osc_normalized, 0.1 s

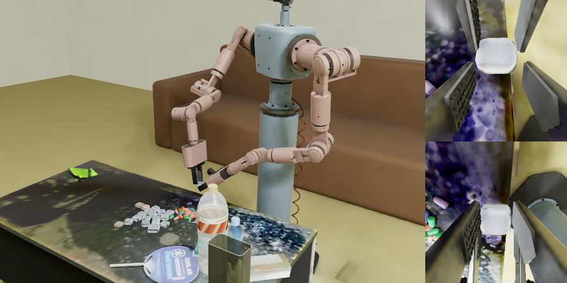R 388 -58 79, -5 14 -99, -80 -60 -4, 32. L 367 -30 57, 46 -63 -63, -80 -59 0, 45. Camera 939 1679 943, -32 -88 -34, -94 34 0

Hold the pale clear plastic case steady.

[0.000, 0.000, 0.000, 0.000, 0.000, 0.000, 0.33, -0.003, -0.001, 0.001, 0.000, 0.000, 0.000, 0.06]
